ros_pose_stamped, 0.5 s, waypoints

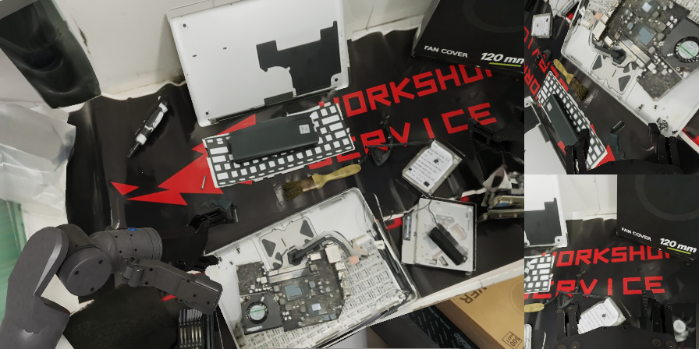R 469 -315 210, 78 24 -58, 28 -96 -1, 72. L 286 125 111, 24 -64 -73, -76 34 -55, 72. Camera 132 52 894, 33 1 -95, 2 -100 0
right_pose: {position: {x: 0.4689, y: -0.3146, z: 0.2095}, orientation: {x: -0.879, y: -0.125, z: -0.455, w: 0.071}}
right_gripper: {position: 0.0724}
left_pose: {position: {x: 0.2863, y: 0.1254, z: 0.1109}, orientation: {x: 0.443, y: -0.818, z: 0.363, w: 0.049}}
left_gripper: {position: 0.0724}

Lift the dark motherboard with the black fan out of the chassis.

left_pose: {position: {x: 0.2514, y: 0.0951, z: 0.0903}, orientation: {x: 0.319, y: -0.892, z: 0.317, w: 0.054}}
